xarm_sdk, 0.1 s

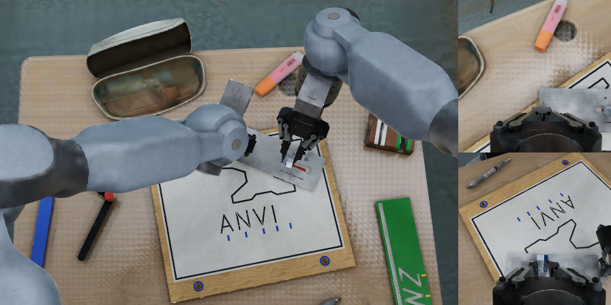R 464 -77 66, -39 19 -90, 42 91 1, 16. L 520 19 33, 27 -13 -95, -43 -90 0, 2. Camera 110 50 1324, 28 -1 -96, -4 -100 0
right.set_servo_cartesian([464.4, -76.8, 66.1, 179.3, -25.5, 155.3])
right.set_gripper_position(134)
left.set_servo_cartesian([520.3, 18.6, 32.9, 179.9, -17.7, -25.5])
left.set_gripper_position(20)

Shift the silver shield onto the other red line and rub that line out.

right.set_servo_cartesian([464.4, -76.8, 66.1, 179.3, -25.5, 155.1])
right.set_gripper_position(15)
left.set_servo_cartesian([520.2, 17.5, 29.2, 180.1, -17.6, -25.3])
left.set_gripper_position(0)
